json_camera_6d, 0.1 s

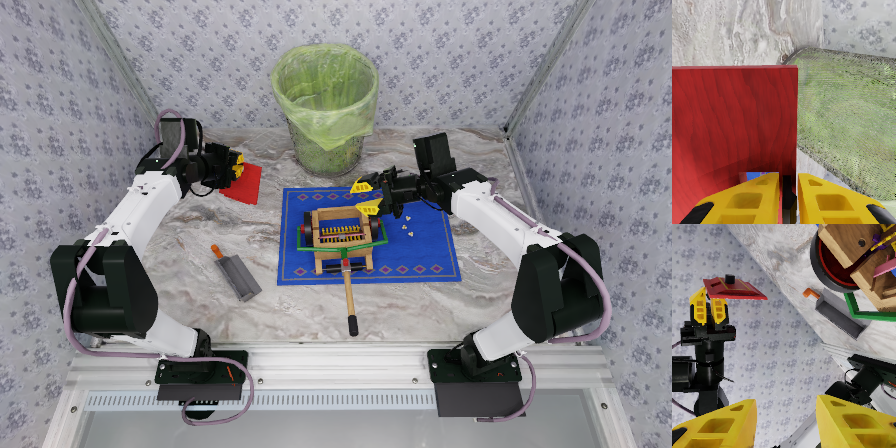R 51 -58 762, -90 13 41, 27 92 29, 30. L -238 -148 837, 37 -24 90, 20 -93 -32, 8. Camera 853, -1 -50 -87
{"right": {"position": [0.051, -0.058, 0.762], "rotation": [0.342, -0.370, 0.864, 0.268, 0.920, 0.288], "gripper": 0.030}, "left": {"position": [-0.238, -0.148, 0.837], "rotation": [-0.907, -0.298, 0.299, 0.196, -0.925, -0.325], "gripper": 0.008}}

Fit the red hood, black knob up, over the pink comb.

{"right": {"position": [0.015, -0.086, 0.752], "rotation": [0.185, -0.507, 0.842, 0.251, 0.852, 0.459], "gripper": 0.031}, "left": {"position": [-0.229, -0.140, 0.811], "rotation": [-0.867, -0.325, 0.379, 0.130, -0.880, -0.457], "gripper": 0.000}}
